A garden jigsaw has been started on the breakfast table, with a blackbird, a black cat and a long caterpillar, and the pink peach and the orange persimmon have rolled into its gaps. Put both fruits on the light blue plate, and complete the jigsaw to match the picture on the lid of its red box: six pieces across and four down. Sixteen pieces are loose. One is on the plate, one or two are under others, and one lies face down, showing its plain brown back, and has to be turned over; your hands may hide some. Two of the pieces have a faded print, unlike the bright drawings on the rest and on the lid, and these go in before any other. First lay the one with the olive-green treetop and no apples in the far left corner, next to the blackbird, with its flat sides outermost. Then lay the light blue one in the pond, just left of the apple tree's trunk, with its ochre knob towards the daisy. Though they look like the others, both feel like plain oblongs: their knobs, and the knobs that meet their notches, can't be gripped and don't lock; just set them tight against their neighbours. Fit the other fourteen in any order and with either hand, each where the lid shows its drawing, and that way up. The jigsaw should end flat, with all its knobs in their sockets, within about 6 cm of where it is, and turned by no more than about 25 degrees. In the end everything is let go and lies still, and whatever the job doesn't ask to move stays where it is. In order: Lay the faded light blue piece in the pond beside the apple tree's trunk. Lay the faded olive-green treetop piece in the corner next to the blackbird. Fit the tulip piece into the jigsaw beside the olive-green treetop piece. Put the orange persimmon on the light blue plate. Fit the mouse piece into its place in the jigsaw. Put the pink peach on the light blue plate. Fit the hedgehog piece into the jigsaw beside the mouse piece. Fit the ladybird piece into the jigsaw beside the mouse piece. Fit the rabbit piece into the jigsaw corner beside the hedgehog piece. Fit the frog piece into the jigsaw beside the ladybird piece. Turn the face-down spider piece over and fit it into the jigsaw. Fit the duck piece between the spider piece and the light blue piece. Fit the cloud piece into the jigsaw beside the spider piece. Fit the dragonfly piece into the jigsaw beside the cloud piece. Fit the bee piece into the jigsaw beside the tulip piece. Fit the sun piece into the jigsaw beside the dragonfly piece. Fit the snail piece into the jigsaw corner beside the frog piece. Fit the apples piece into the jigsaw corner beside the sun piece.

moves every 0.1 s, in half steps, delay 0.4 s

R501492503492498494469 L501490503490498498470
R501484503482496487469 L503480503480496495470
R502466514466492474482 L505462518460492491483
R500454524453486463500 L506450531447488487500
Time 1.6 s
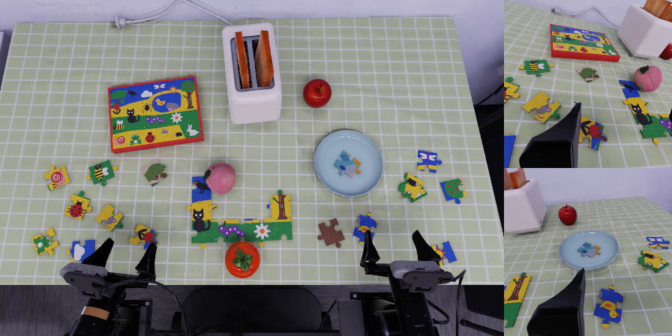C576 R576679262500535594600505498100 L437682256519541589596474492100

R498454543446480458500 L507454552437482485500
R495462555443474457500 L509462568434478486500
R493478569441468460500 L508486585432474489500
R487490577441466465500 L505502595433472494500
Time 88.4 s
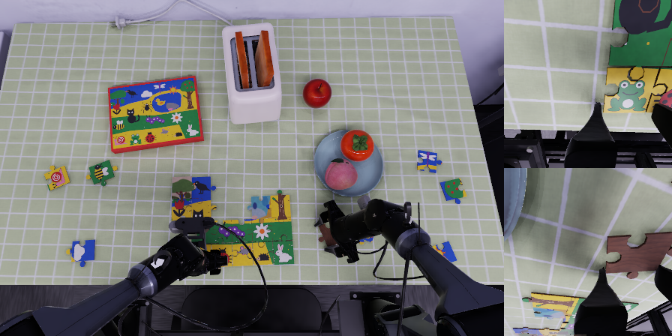C576 R547711261468594488533499406056 L471710244501600490600499506058

R502502505
R502502505
R502502505
R502502505
R502482505 L500480500500500500522
R502462505 L500460500500500500522
R490456507508484506500 L509452495494484493511
R477454507516468514500 L515454487489468486500
R451448506531438527500 L534444478476440471500
R429436505546414539500 L551428475464418459500
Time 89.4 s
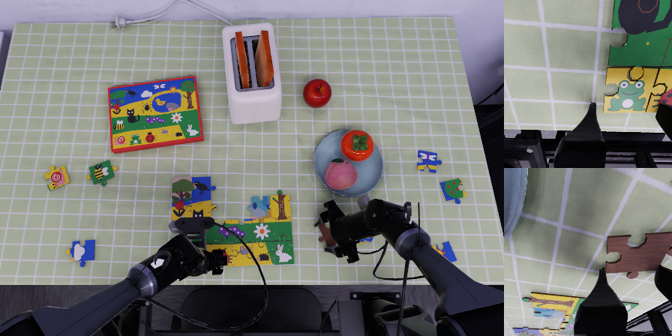C576 R547711261468594488533500406056 L471710244501600490600499505074

R416424506559400544500 L566406480457408450500
R412416504566396548500 L576392486454406442500
R413410502573398546500 L579374501454412437500
R414406501577400548500 L577362513455416434500
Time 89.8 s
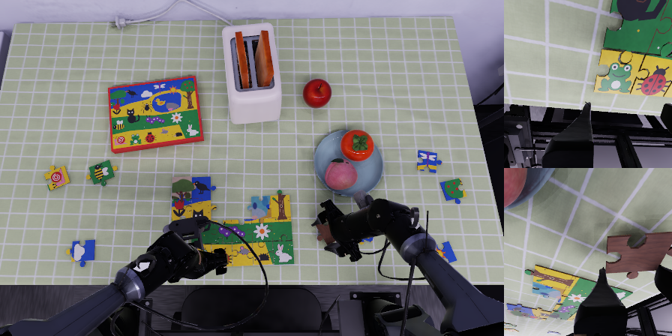C576 R543705262463592491550512414056 L475702241513598484597491524080

R416400497584404547500 L566346523455424429500
R418396496590406548500 L558334533457428426500
R422388493598410546500 L542320539461436421500
R425384490602414546500 L529312544465440416500
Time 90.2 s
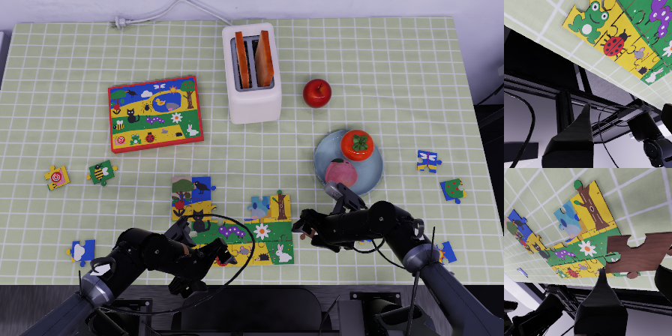C576 R530694262445583495578550462056 L486686240553582479566476571080

R430378486608420547500 L511328538473452424500
R434374481613424547500 L499348532478462433500
R440368477617430547500 L491390520485476451500
R444364473621434548500 L491422511489486466500
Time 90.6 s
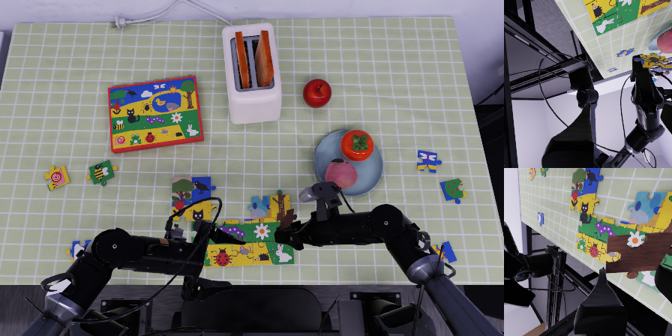C576 R517680261427569499566569530056 L496660247587550493521476595080

R455376473610446543500 L493458501493494481500
R466388474596456539500 L495478496496498489500
R477414479568470529500 L496486494498500495500
R484432482549480522500 L497490492
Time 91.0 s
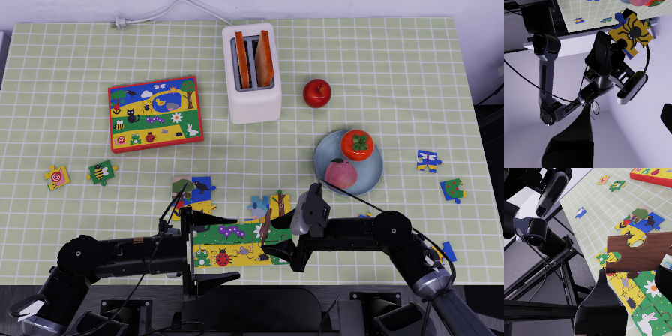C576 R508663258413550502528544585056 L496638253598518510493483598080

R491452485528488515500 L497490492
R494464489517492510500 L499490493
R496470489510494507500 L498492495
R496472489508494506500 L499496497
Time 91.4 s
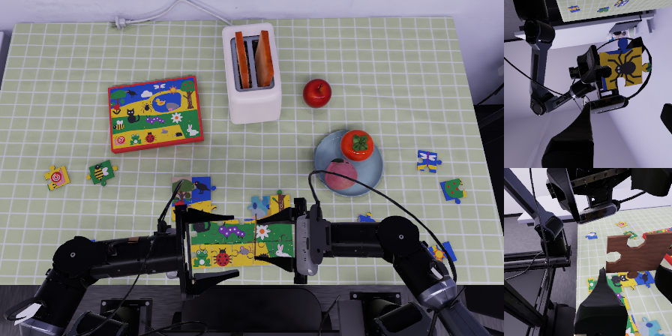C576 R503651255406534502503502600056 L496635254598514512490486598080

R496472489506494505500
R496472489506494505500
R498478490505496504500
R499488493
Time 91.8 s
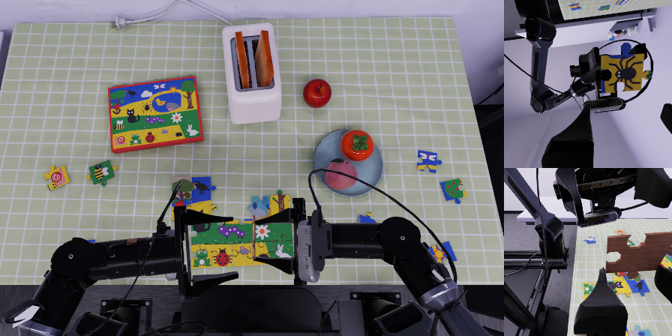C576 R503649255405531502501496600056 L496634253598513512490486599080

R500496496
hold
hold
hold
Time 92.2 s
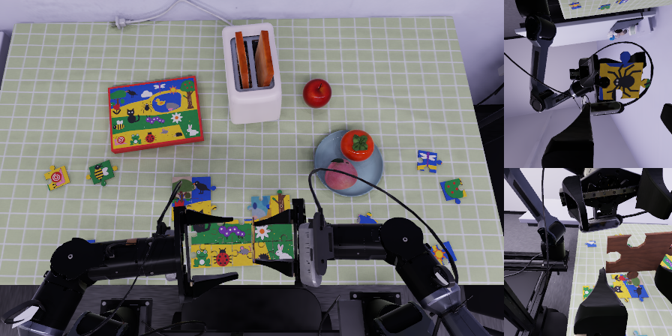C576 R502646253404529501499493600056 L496634253599513512490486599080

L513500501499504497500
L525500503495508496500
L538502504496514494500
L544502505499520493500
L539498507502514495500
L530496502503508497500
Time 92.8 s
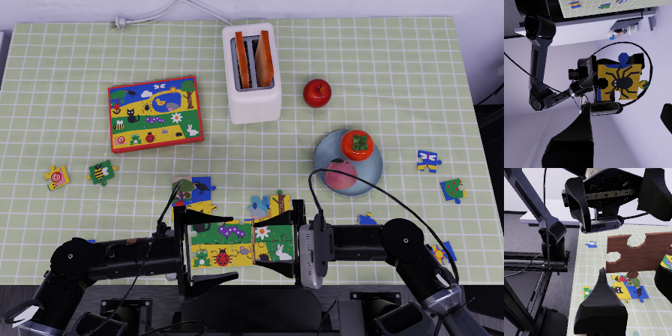C576 R502646253404529501499493600056 L496634253599512511491487599080

L519496502
L513498506
L509498509
L507498508
